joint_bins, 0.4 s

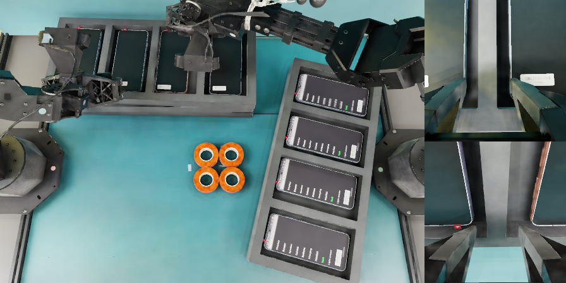R joints -26 46 -42 -18 77 -113, 327 34 101, 35 0 -94, 3 100 1, 36. L joints 19 -17 57 54 48 -106, 191 272 100, 64 -2 -77, -4 -100 0, 38. Camera -136 5 694, 29 1 -96, 0 -100 -1

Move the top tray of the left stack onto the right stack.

128 129 128 127 129 129 153 128 128 128 129 128 128 158
